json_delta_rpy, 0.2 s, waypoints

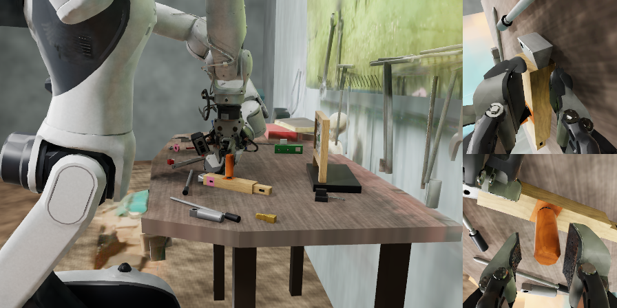R 313 -87 72, -1 0 -100, 97 -26 -1, 40. L 278 -32 23, -53 -68 -50, 30 40 -87, 18. Camera 214 -1083 336, 10 97 -24, 99 -11 0

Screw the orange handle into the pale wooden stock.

{"right": {"position": {"x": 1.4, "y": -1.4, "z": 1.1}, "rotation": {"roll": -0.1, "pitch": -0.5, "yaw": 26.5}}, "left": {"position": {"x": -1.7, "y": -2.8, "z": -2.2}, "rotation": {"roll": -0.2, "pitch": 0.1, "yaw": 0.0}}}
